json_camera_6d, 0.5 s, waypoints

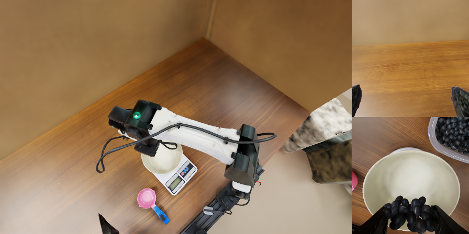R -87 107 603, -3 42 91, 37 -84 40, 40. L -275 344 500, -58 -68 45, 82 -50 29, 96. Camera 766, 0 -43 -90
{"right": {"position": [-0.087, 0.107, 0.603], "rotation": [-0.929, -0.346, 0.130, 0.369, -0.840, 0.399], "gripper": 0.040}, "left": {"position": [-0.275, 0.344, 0.500], "rotation": [-0.023, -0.536, -0.844, 0.817, -0.497, 0.293], "gripper": 0.096}}

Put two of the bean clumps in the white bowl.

{"right": {"position": [-0.081, 0.137, 0.652], "rotation": [-0.932, -0.332, 0.146, 0.362, -0.842, 0.399], "gripper": 0.039}, "left": {"position": [-0.275, 0.344, 0.500], "rotation": [-0.023, -0.537, -0.844, 0.817, -0.497, 0.293], "gripper": 0.096}}
